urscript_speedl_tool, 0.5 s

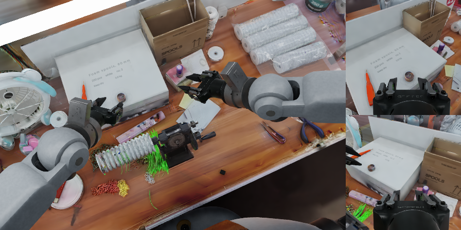R 33 842 411, -61 65 45, 59 -1 81, 35. L -171 852 357, 18 71 68, 97 0 -26, 50. Camera 1018, 0 94 35, 100 0 0

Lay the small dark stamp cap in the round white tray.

speedl(in_tool([-0.004, 0.010, -0.007, 0.00, 0.00, 0.00]), a=5) # right
rq_move(165) # right
speedl(in_tool([0.003, 0.009, 0.008, -0.01, -0.01, 0.03]), a=5) # left
rq_move(129) # left
